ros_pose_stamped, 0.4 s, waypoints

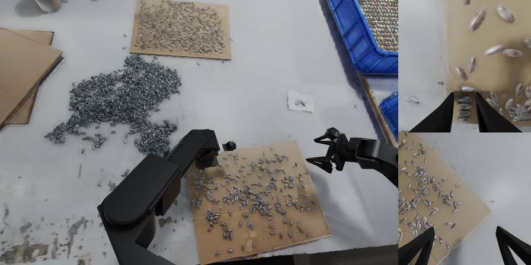R 483 -194 113, 36 50 -79, 82 -57 1, 80. L 495 178 21, 0 0 -100, -98 -19 0, 28. Camera 259 284 820, 39 -12 -91, -8 -99 10
right_pose: {position: {x: 0.4825, y: -0.1937, z: 0.1133}, orientation: {x: -0.838, y: -0.438, z: -0.290, w: 0.147}}
right_gripper: {position: 0.0795}
left_pose: {position: {x: 0.4945, y: 0.1780, z: 0.0210}, orientation: {x: 0.770, y: -0.638, z: -0.001, w: 0.002}}
left_gripper: {position: 0.0284}

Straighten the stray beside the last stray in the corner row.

right_pose: {position: {x: 0.4826, y: -0.1939, z: 0.1133}, orientation: {x: -0.838, y: -0.438, z: -0.290, w: 0.146}}
right_gripper: {position: 0.0799}
left_pose: {position: {x: 0.4983, y: 0.1782, z: 0.0323}, orientation: {x: 0.770, y: -0.638, z: -0.001, w: 0.002}}
left_gripper: {position: 0.0302}
